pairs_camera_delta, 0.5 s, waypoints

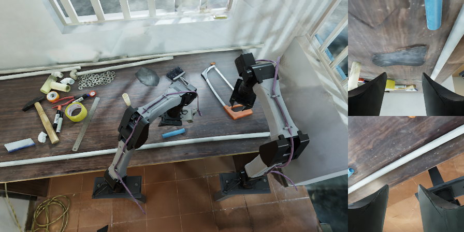R 277 -44 855, 13 23 96, 91 37 -21, 41. L -64 23 984, -27 47 84, 5 88 -47, 50. Camera 984, -2 -46 -89

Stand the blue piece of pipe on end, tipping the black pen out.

R: position x=+21 y=-10 z=-24 rotation rx=+4.0 ry=-0.9 rz=-4.7 grip=+1 | L: position x=+60 y=+20 z=+17 rotation rx=+1.0 ry=+1.4 rz=-13.5 grip=-1
